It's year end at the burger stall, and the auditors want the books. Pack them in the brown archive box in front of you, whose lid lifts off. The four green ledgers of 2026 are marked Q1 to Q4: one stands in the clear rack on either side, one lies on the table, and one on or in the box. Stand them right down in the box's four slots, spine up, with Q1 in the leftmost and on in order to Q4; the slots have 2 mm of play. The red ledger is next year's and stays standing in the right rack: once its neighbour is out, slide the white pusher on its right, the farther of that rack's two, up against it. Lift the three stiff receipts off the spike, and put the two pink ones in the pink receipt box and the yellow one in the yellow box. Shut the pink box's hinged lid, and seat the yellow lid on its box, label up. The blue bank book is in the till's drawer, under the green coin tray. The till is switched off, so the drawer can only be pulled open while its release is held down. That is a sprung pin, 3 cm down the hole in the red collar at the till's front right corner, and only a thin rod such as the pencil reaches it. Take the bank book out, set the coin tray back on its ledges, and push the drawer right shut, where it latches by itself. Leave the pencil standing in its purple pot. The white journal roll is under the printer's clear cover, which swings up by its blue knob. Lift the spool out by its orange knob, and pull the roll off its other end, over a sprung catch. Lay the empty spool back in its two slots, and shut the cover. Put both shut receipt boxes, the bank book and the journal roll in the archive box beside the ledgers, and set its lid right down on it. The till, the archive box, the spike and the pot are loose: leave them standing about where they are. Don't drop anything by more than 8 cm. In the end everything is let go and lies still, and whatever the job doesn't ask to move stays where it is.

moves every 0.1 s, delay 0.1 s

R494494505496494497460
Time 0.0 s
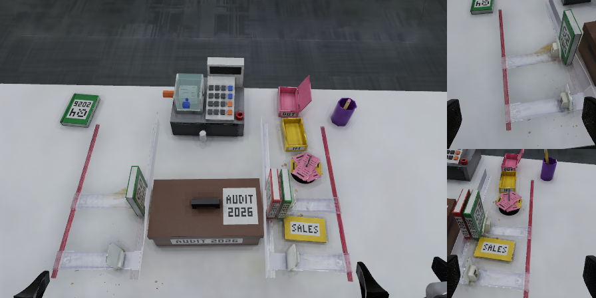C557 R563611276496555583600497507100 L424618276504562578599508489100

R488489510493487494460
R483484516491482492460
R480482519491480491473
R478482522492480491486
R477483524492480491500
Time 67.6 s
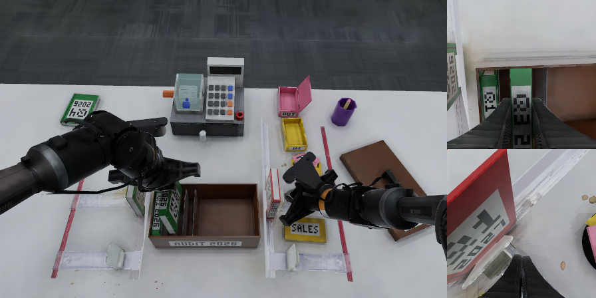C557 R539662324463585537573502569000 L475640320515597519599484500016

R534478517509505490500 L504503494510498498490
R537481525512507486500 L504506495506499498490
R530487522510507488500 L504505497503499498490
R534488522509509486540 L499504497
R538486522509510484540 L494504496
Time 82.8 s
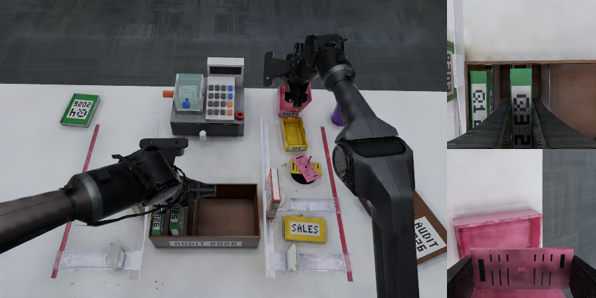C557 R546652398502592540508460592073 L479645318500595530600499501016

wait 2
R501501500 L500509500
R503502498 L501518500
R503502499 L502524501
R502500501 L502527501500500500490
R501499502 L502518501
R500499502 L502509501
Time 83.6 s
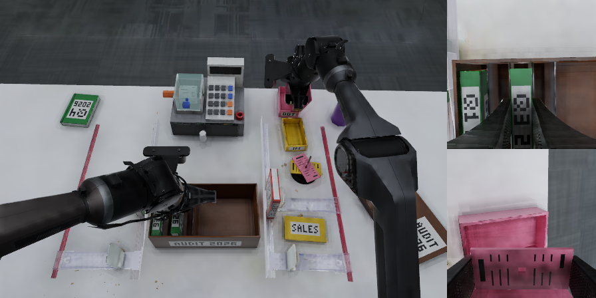C557 R547653397502592539508461592073 L478652317499596529600501500016

R500504502 L502503501501500499514
R500510502 L502501501501500499512
R500512502 L502501501500500499508
R500511502
R500509502 L501488499
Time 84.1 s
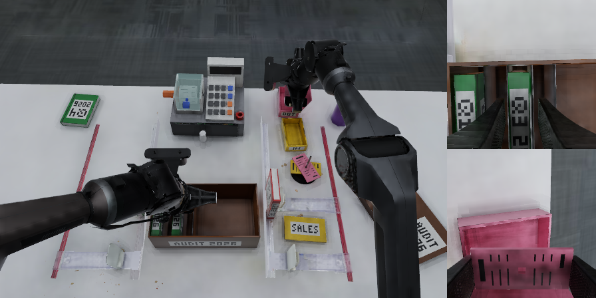C557 R547655397502592540508460592073 L479654318500595530600500500027

R500509501 L500475499
R500508501 L500462499
R500507500 L499455499
R500506500 L491458505500500500500
R500505500 L483462510501501501500
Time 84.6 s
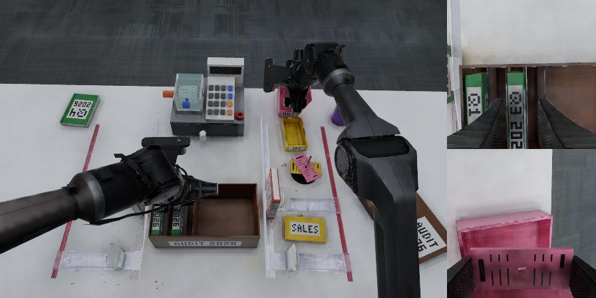C557 R547656397502592540508460591073 L480642318501595531600499500027

R500504501500500500514 L474473518501501501540
R500504501500500500512 L467482524502501500540
R500503501500500500508 L471489521502501500540
R500504500 L471493522502501500536
R501503500 L470496524502502499524
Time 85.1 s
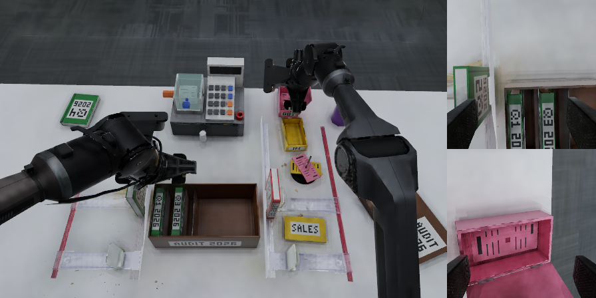C557 R547656397502591540508460591083 L469635326499595532600501499080

R500503500 L466497527502502499509
R500503500 L475497519
R500501500 L476499519502502499500
L473502522503502499500
L468504527503502499500
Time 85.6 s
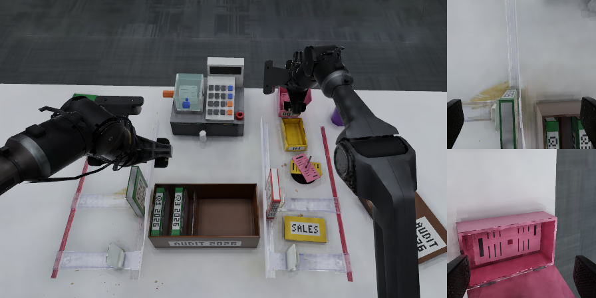C557 R547658397502592540508460591083 L457635336500594535600501497096

L476504520
R500491500 L476508520
R500484499 L474510522502501499500
R501480498 L468511527503501499500
R501483497 L477507521503501499500
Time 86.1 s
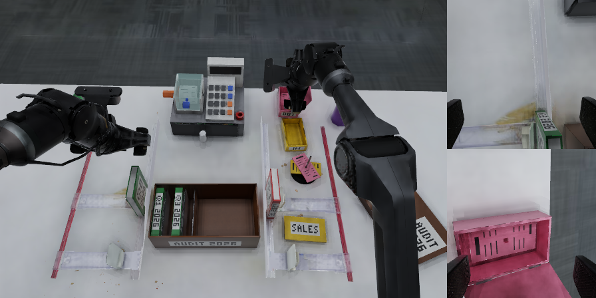C557 R547656398502591540508460591083 L447638344501593536600500496096

R501487498 L477509520502502500500
R500491498 L474510523
R500494498 L469512528503502499500
R500495498 L477507522503501499500
R500495498 L477506523504501499500
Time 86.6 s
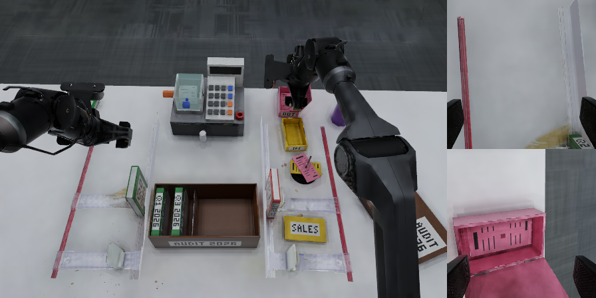C557 R547653398502592540508460591083 L436644352502593537600501493096

R500495498 L474507526504501499500
R500496499 L468509530504501499500
R500497500 L476506523503501499500
L476506523503501500500
L474507525504501500500
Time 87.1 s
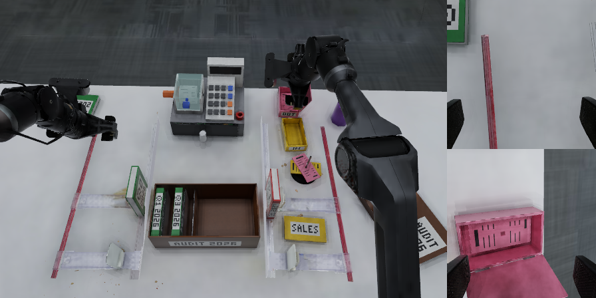C557 R547652397502592540508460591083 L425649360503592540600500492096

L468509529505501500500
L475505523504501499500
L474505523504501499500
L473506525504501499500
L470508527504501500500
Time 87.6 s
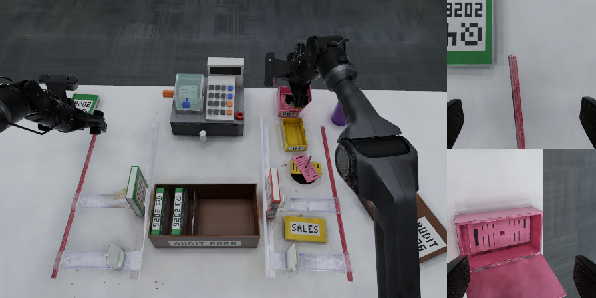C557 R547652397502592540508460591083 L416654368504591542600500490096

L474506522503500500500
L478504519
L481502517503500499500
L484502515
L486502511
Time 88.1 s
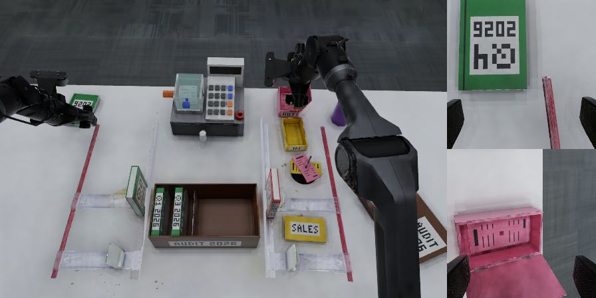C557 R547652397502592540508460591083 L407658376504589545599500490096

L488501509501501499500
L490500507
L491499507
L491499507
L491499506501500499500
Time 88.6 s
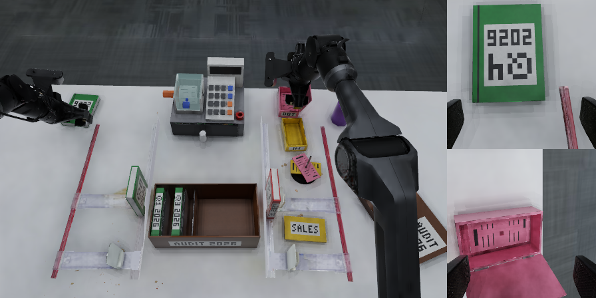C557 R547652397502592540508460591083 L403659379505589545599500489096

L492499505
L495498504
L496497503
L497497502
L498497501
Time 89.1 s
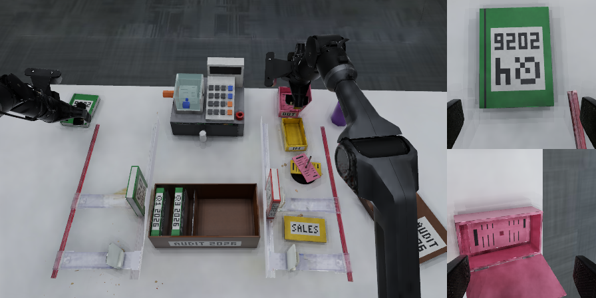C557 R547652397502592540508460591083 L402660381505589546599500488096

L498497501
L498496501
L498497501
L498498501
hold
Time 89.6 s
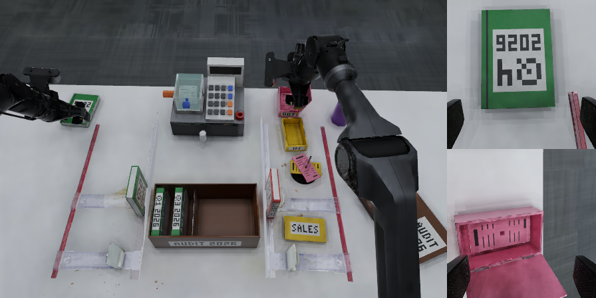C557 R547652397502592540508460591083 L401660381506589546599500489096

hold
hold
hold
R494493488498501504460 L500509505
R488486476496503507460 L500517510
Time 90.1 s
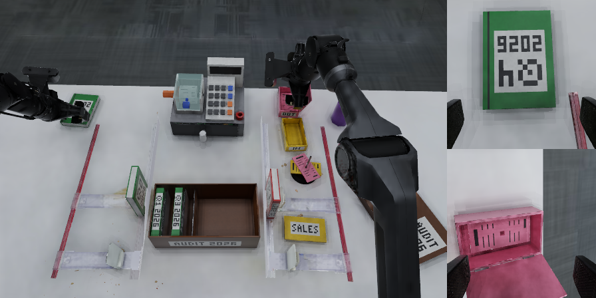C557 R547652397502592540508460591077 L401660381506589546599499489096

R487484476497503508466 L500518510501499500500
R484476477499504509485 L501514509
R481473475499505510495 L502510509
R480471471498505511500 L503507510
R478470469497505512500 L503506509
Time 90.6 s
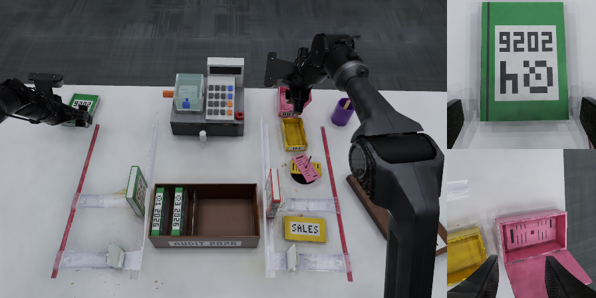C557 R544646386495594533516468593037 L400666383506589545599498490096

R477470468497505512500 L504504508
R477472467497505512500 L504503507
R478473465496505512500 L504502506
R478473464495505512500 L504502506
R478473464495505511500 L504502505
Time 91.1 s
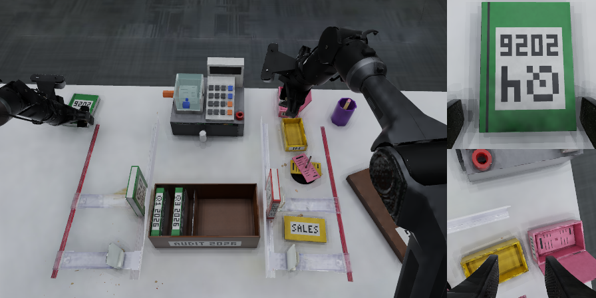C557 R536633373482594529528477593037 L400669385506589546600499490096

R478473463494504511500 L504500505
R478473463494504511500 L503499504
R478474463494504512500 L503498504
R478474463495505512500 L503498504
R478474462495505512500 L504498504
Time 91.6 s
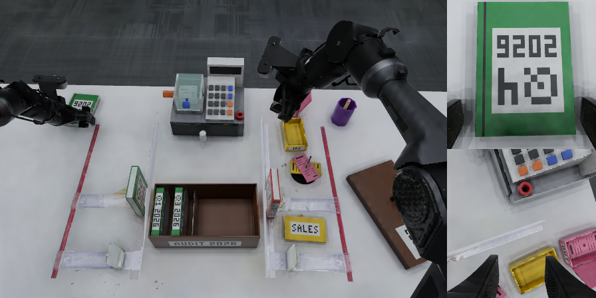C557 R529622359470592524537488592037 L400669385506589546599499490096

R479474463494505511500 L503499503
R479474463494504511500 L502499502501500501468
R479475462494504512500 L501500501500500501468
R479475462494504512500 L500500500500500500482
R478478461494505512500 L499500499499500500492
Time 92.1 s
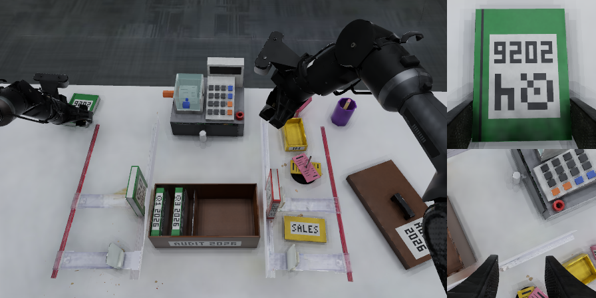C557 R522612346458588521544500590037 L401669386505588547599500490074

R479481462494505512500 L499500499499500500491
R480485464494504511500 L500500499500501500491
R484488473496503508500
R488498480497502506500
R491507486498502505500
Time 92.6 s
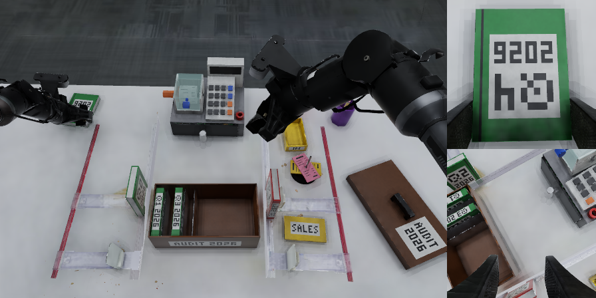C557 R515606334449584517548511587037 L401669386505588547599500489074

R493511490499502504500
R493509493500502503500
R494506495501501503500
R494505495501501503500
R495505495501501503500
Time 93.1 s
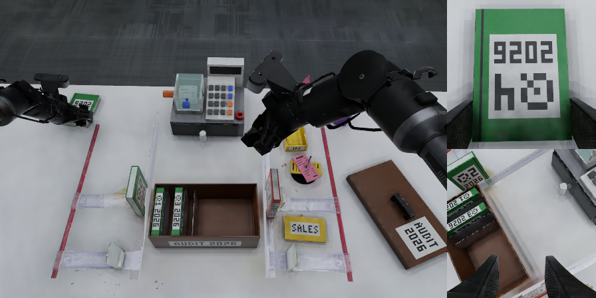C557 R514610331447583516549516586037 L401669386506588547599499489074

R495505495
R495504496
R496502497
R497500498
R497498499
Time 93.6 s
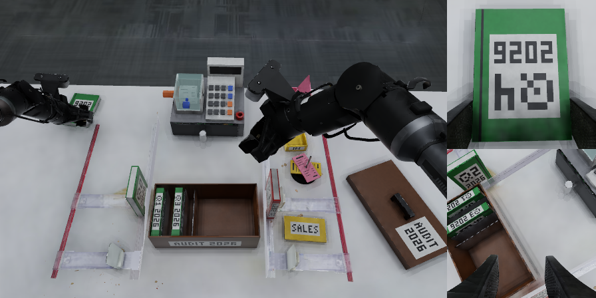C557 R513613329445582516550517585037 L401669386506588547599499489074

R497498499
R497498499
R497498499
R498498499
hold
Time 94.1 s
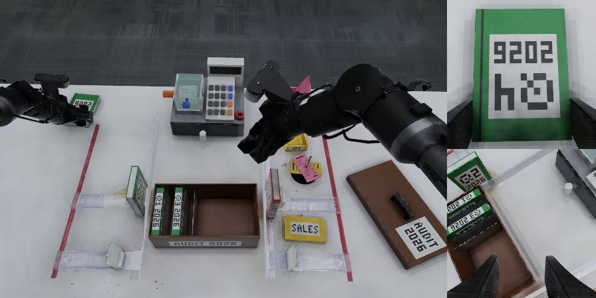C557 R513613329445582517550516585037 L401669386506588547599499489074

hold
L500491500
L500481500
L500472500
L499464502
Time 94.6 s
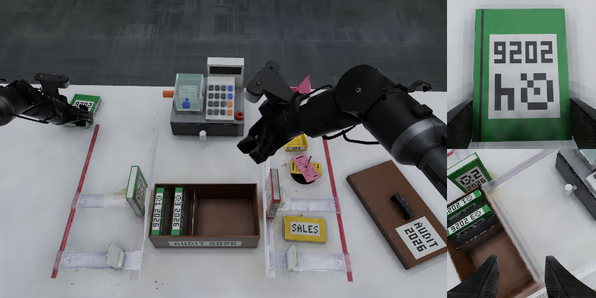C557 R512612329445582517550516585037 L402668385507589545599499488074

L498456505503499502490
L498451507504500504490
L502454506507504510490
L507459506510509515490
L511466505512512518490
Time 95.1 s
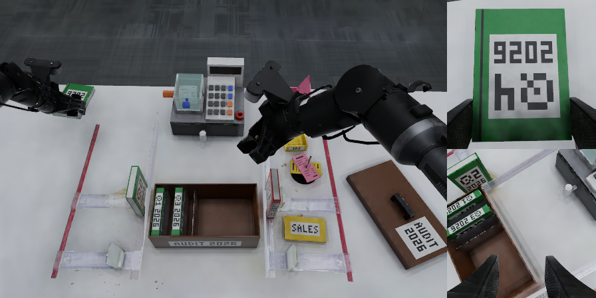C557 R512612329445582517550516585037 L401655384503589546599505485074

L516470506513514519490
L518470506513515519490
L519468507514516519490
L521466507515517518490
L523465507516518517490
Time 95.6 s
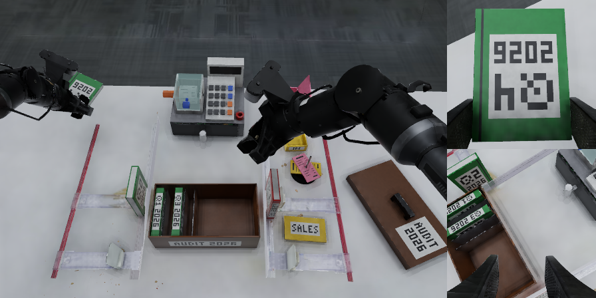C557 R512612329445582517550516585037 L408647383493583556590529467074

L525465506516518517490
L528464505516518516490
L530464503516519515490
L533464501516519514490
L535464499516520513490
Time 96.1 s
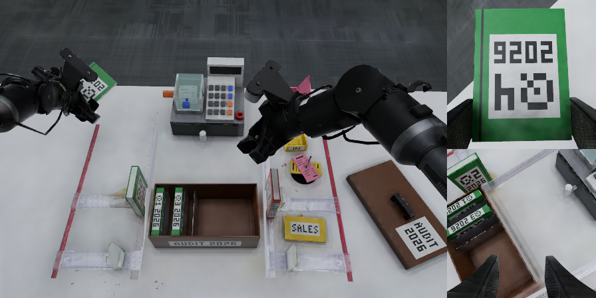C557 R512612329445582517550516585037 L418639381493572569571553453074

L537465498516520513490
L539465496517521512490
L541466494517521511490
L543467491517522510490
L544467489516522509490
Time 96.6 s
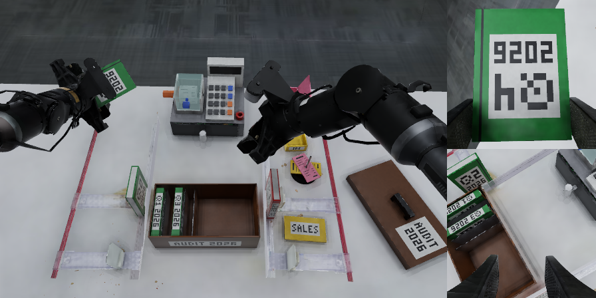C557 R512612329445582517550516585037 L433630376504559581543572445074

L532473493513516506490
L533474492512515504490
L537475488512517504490
L531477490511514503490
L536478488512516503490
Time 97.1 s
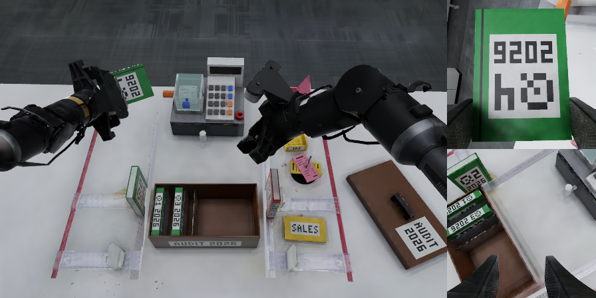C557 R512612329445582517550516585037 L444625370515552584524581446074

L539479486512518503490
L533481489511515502490
L536482487511517502490
L540483484512519502490
L535484486510516501490
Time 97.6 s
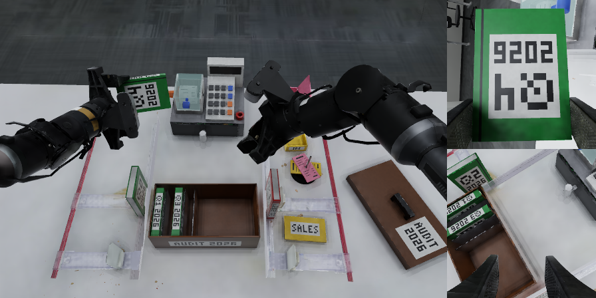C557 R512612329445582517550516585037 L456623363531545584506587451074

L538486484511518502490
L540487482511518501490
L535487485510516500490
L537489483510517500490
L540490481511519500490
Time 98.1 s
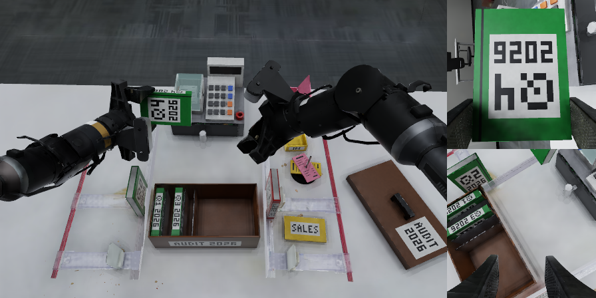C557 R512612329445582517550516585037 L468623356547540579492591459074

L536491483510517499490
L538493481510518499490
L540498480510519498490
L535499483508516498490
L536501481509517498490
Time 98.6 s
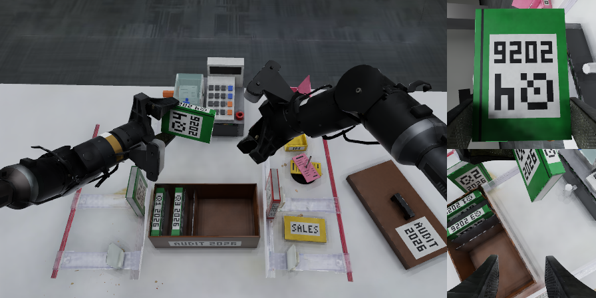C557 R512612329445582517550516585037 L480624349562533571482594471074

L534500481509516497490
L533500482509516497490
L525498487506512496490
L521496488506510496490
L519496489505509496490
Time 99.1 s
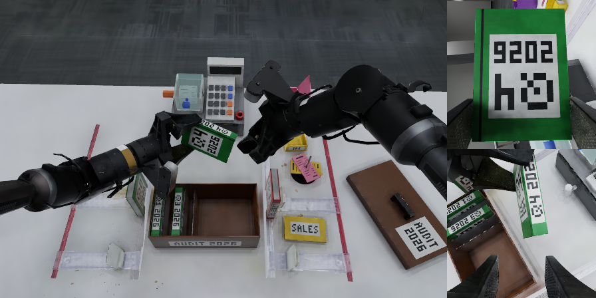C557 R512612329445582517550516585037 L490627342574528561478596483074

L519497488505509496490
L517496490504508496490
L516496491504507496490
L514495492504506496490
L514495492503506496490
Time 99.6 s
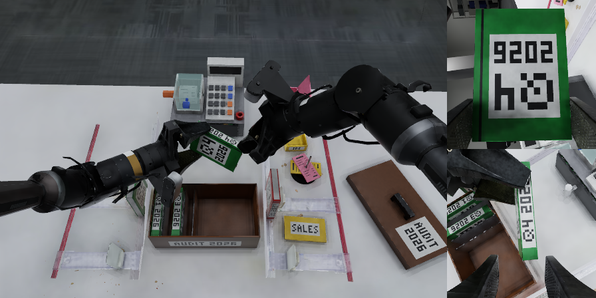C557 R512612329445582517550516585037 L494628338579525556477597489074

L513495492503506496490
L512495493503505496490
L510495494502504496490
L508494496501503496490
L507493498501502496490
